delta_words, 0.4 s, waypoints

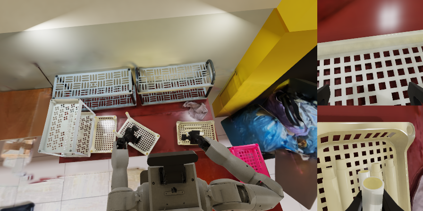R 219 1333 325, -32 82 47, 11 -46 88, 19. L -185 1377 349, 44 71 54, 77 1 -64, 87. Camera 1431, -1 92 39, 100 1 0

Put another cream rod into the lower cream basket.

R right 15 down 32 away 9 tipnear 3 cw 2 tipright 5 close 19 L right 1 up 4 away 2 cw 1 open 1
